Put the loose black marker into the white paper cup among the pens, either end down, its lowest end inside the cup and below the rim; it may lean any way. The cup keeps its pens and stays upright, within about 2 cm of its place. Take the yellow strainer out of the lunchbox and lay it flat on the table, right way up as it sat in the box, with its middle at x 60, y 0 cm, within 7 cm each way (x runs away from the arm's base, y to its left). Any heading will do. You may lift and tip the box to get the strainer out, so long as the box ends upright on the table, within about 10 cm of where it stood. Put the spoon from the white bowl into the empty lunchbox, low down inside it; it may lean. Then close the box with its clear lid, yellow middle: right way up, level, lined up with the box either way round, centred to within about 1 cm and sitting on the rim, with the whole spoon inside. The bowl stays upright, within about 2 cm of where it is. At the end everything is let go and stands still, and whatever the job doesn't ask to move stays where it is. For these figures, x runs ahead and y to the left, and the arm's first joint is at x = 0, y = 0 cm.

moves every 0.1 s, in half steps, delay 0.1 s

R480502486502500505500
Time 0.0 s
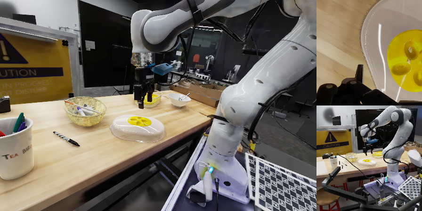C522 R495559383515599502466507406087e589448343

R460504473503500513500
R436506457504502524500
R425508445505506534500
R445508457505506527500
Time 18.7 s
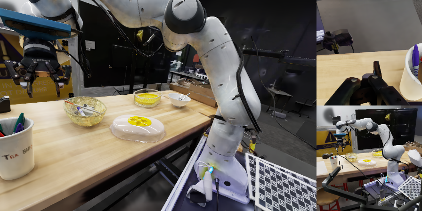C522 R432539330547563438420501439051e515477375

R537492565514496512500
R538492568515496514500
R538496572517494515500
R542498581520494519500
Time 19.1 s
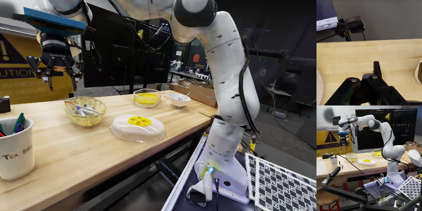C522 R437536341545570445422501437051e521470375

R533500563514496516500
R532502565516496517500
R534506571517494520500
R538510581521492521500
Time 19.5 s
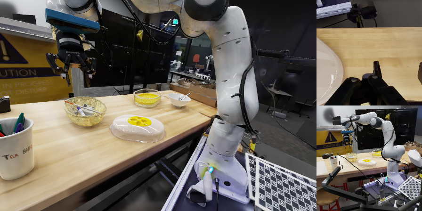C522 R442535352542577452424501435051e528464373

R531508564516494517500
R532510565515494519500
R534514571517492520500
R538518581520490523500
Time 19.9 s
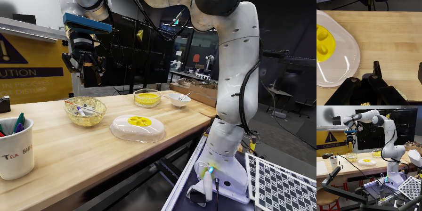C522 R446536363538584461427501432051e535459371

R531514563515492519500
R535516564515492519500
R535520569515490519500
R538524581517488520500
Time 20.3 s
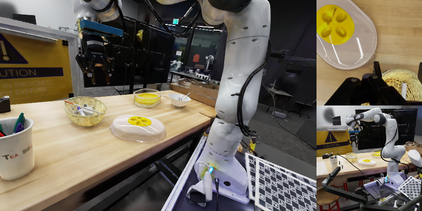C522 R451537374532590469429501429051e542455368

R531520563513490518500
R531522564513490518500
R533526568513490518500
R537530579515488519500
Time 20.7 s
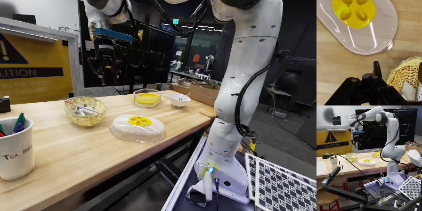C522 R455539385526594477433501426051e548452365

R530524562511490514500
R531524563511490514500
R532526567510490516500
R533530577512488517500
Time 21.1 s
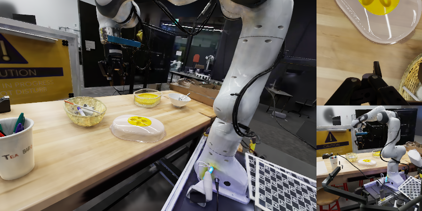C522 R460543395521596483436501423051e553450363

R528526561509490513500
R529526563509490513500
R529528568509490513500
R532532579511490514500
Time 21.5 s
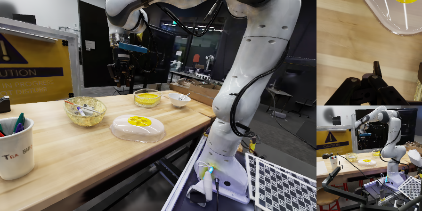C522 R464546406516598488439500421051e556449362

R527526563508492511500
R529526563508490511500
R527526567508490511500
R532530576508488511500
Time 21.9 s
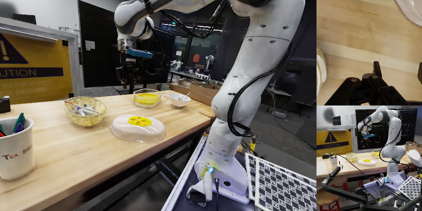C522 R469550416512599491442500418051e558448362

R525524562506490510500
R526526564506492510500
R526528569506490510500
R529530577507490508500
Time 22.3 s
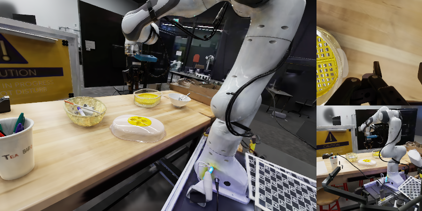C522 R474553426508599494445500416051e559448363

R523526563505492507500
R521528566504492506500
R520532572504490506500
R524538583504490506500
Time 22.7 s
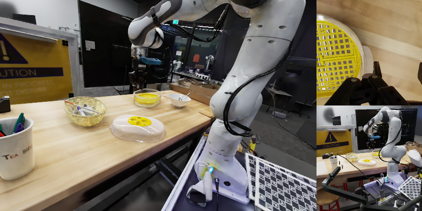C522 R479556436506600497448500414051e560448364

R517534569504492506500
R516536571504492506500
R516536575504492506500
R522536587504490506500
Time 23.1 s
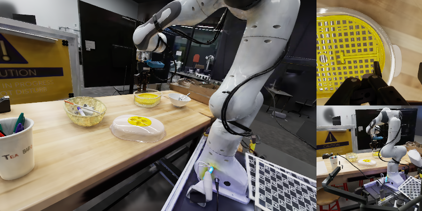C522 R484559446503600498451500413051e559449368

R515530572503492504500
R515530577503492504500
R513532582503492504500
R516534593503492504500
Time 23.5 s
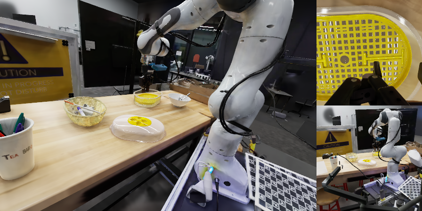C522 R489563456502600499454500411051e558450372

R510530579501492503500
R511532581501492503500
R508532582501492503500
R506530577503494504500
